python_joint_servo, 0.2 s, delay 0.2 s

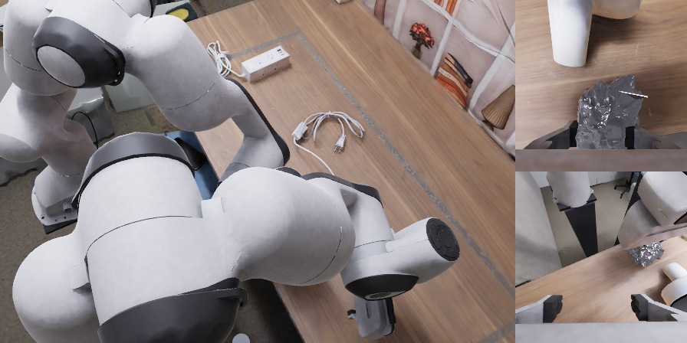R joints -17 7 6 -140 5 129 -124, 412 -319 132, -30 14 -95, 43 90 0, 78. L joints -38 28 -9 -131 10 158 0, 355 -136 44, 0 0 -100, -17 -99 0, 42. Camera 140 -449 1004, 23 46 -86, 89 -46 0
right.servo_j([-0.305, 0.130, 0.109, -2.442, 0.080, 2.245, -2.163])
right.gripper.move(0.078)
left.servo_j([-0.655, 0.480, -0.152, -2.283, 0.182, 2.751, 0.000])
left.gripper.move(0.042)

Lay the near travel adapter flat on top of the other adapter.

right.servo_j([-0.306, 0.130, 0.109, -2.441, 0.080, 2.243, -2.163])
left.servo_j([-0.661, 0.498, -0.150, -2.271, 0.183, 2.757, -0.004])
left.gripper.move(0.036)
